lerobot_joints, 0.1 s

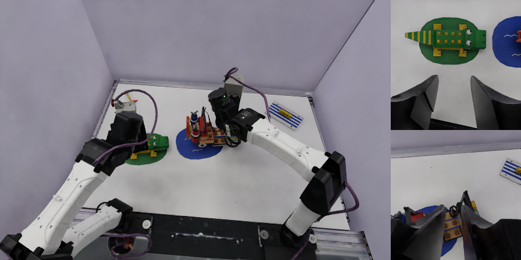R joints 46 101 91 -24 51 23, 407 -51 279, 93 -15 -35, -15 -99 3, 21. L joints -23 51 58 -52 -25 -26, 235 271 239, 74 15 -65, 22 -97 4, 50. Camera -135 50 882, 56 2 -83, 7 -100 3
{"right_j1.pos": 46.0, "right_j2.pos": 100.9, "right_j3.pos": 91.0, "right_j4.pos": -23.7, "right_j5.pos": 51.0, "right_j6.pos": 23.3, "right_grip.pos": 23, "left_j1.pos": -23.4, "left_j2.pos": 50.8, "left_j3.pos": 58.0, "left_j4.pos": -52.5, "left_j5.pos": -24.7, "left_j6.pos": -25.8, "left_grip.pos": 55}

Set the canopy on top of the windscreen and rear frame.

{"right_j1.pos": 41.1, "right_j2.pos": 97.2, "right_j3.pos": 84.6, "right_j4.pos": -15.5, "right_j5.pos": 49.4, "right_j6.pos": 19.8, "right_grip.pos": 24, "left_j1.pos": -23.4, "left_j2.pos": 50.8, "left_j3.pos": 58.0, "left_j4.pos": -52.5, "left_j5.pos": -24.7, "left_j6.pos": -25.8, "left_grip.pos": 55}
